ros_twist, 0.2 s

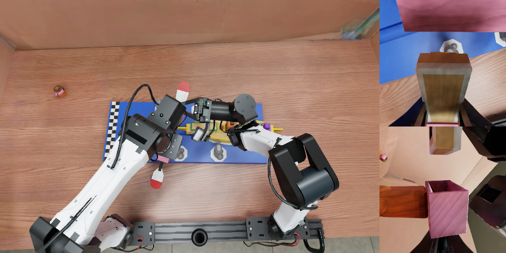R 344 55 254, 10 99 10, -52 -3 86, 9. L 244 94 205, 20 -7 -98, -35 -94 0, 31. Camera 32 32 909, 36 -1 -93, -4 -100 0

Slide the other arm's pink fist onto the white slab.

right_twist: {linear: {x: 0.000, y: -0.002, z: -0.002}, angular: {x: 0.00, y: 0.00, z: 0.00}}
right_gripper: {position: 0.000}
left_twist: {linear: {x: 0.001, y: 0.000, z: 0.004}, angular: {x: -0.01, y: -0.02, z: 0.00}}
left_gripper: {position: 0.017}
